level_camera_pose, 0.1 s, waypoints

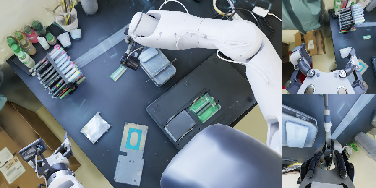R -29 1189 468, -20 95 23, -90 -27 36, 14. L -296 1047 53, -44 59 67, 83 -1 56, 121. Camera 1264, 0 98 20, 100 0 0
R493797367480595523410473536014 L426762263456559567583499556121

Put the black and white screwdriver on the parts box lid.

R506793361490597521418480553000
